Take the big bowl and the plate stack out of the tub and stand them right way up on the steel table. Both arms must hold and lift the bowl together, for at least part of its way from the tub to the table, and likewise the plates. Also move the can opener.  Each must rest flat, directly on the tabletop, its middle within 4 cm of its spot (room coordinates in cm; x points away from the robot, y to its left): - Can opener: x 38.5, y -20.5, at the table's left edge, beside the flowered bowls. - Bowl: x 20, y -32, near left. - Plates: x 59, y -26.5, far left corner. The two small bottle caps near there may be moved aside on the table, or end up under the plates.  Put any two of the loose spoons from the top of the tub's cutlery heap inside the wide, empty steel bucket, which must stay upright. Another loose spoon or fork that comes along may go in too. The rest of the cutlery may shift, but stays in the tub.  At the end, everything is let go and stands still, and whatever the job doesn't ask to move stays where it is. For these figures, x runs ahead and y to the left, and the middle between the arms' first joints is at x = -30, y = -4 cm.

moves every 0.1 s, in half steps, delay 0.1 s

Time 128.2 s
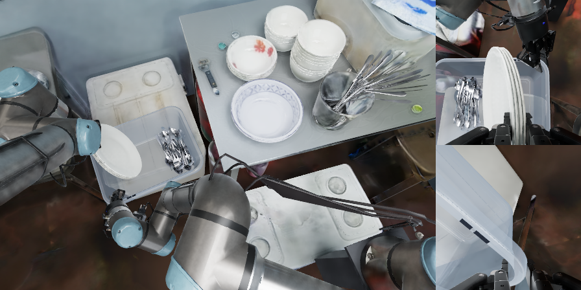C567 R401759309452575544464529411025 L406701338517598494410513459018

hold
hold
R502492496500500500527
R503484494500500500527
R508450481500500500527
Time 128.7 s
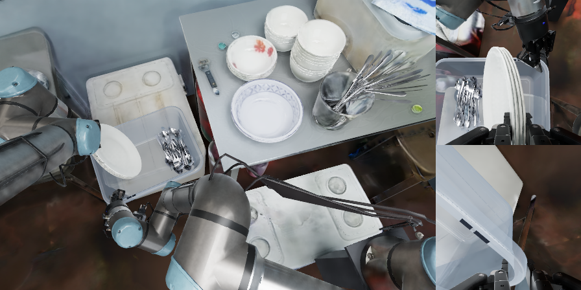C567 R401759309452575544464529411025 L406701338517598494410513458018

R513418469500500500527
R527386471504504504525
R543366476507510509509
R561354494512516517500
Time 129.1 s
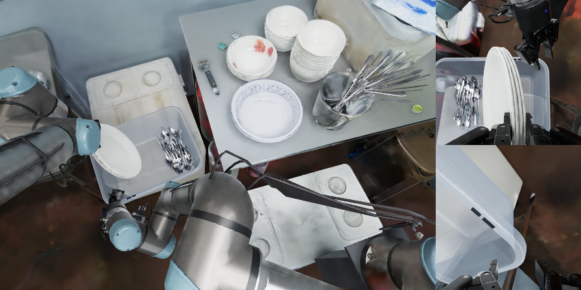C567 R403749306451574545463529412052 L406701338517598494410513458018

R575346512516522526500
R584344524519526530500
R589344531521530532500
R593342535523530534500
